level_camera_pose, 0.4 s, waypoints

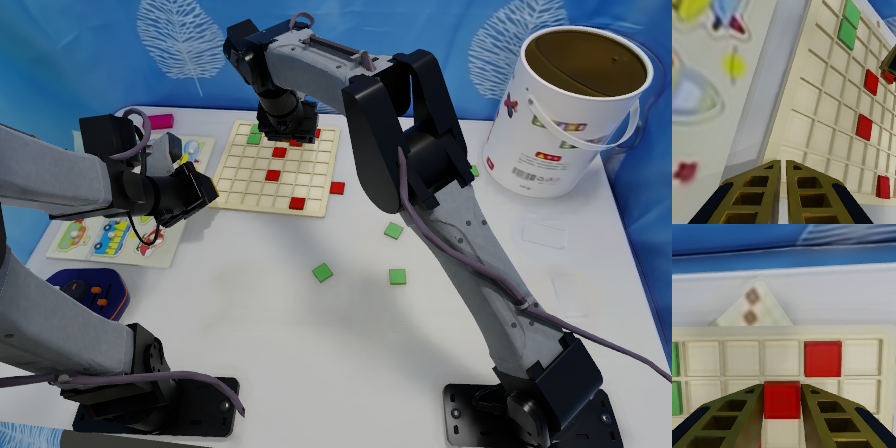R -95 533 547, 5 93 37, 99 0 -14, 23. L -238 535 416, 35 74 57, 84 -52 17, 2. Camera 555, -3 84 55, 100 4 0
R476633387505593537599500486023 L441634354535574557584448517002

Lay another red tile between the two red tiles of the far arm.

R476633386506592538599499486016 L440635353535575556584448518002
